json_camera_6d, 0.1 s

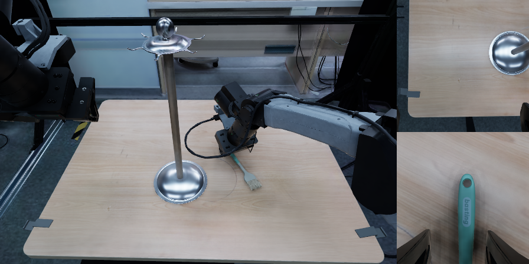R 91 50 740, -15 42 89, 92 -28 29, 46. L -223 -29 408, 3 33 94, 100 1 -3, 98. Camera 557, -2 -74 -67
{"right": {"position": [0.091, 0.050, 0.740], "rotation": [-0.368, -0.865, 0.342, 0.917, -0.276, 0.288], "gripper": 0.046}, "left": {"position": [-0.223, -0.029, 0.408], "rotation": [0.016, -0.944, 0.331, 0.999, 0.005, -0.033], "gripper": 0.098}}

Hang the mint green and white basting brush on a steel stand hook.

{"right": {"position": [0.093, 0.052, 0.749], "rotation": [-0.374, -0.865, 0.334, 0.913, -0.282, 0.293], "gripper": 0.034}, "left": {"position": [-0.223, -0.029, 0.408], "rotation": [0.016, -0.944, 0.331, 0.999, 0.005, -0.033], "gripper": 0.098}}
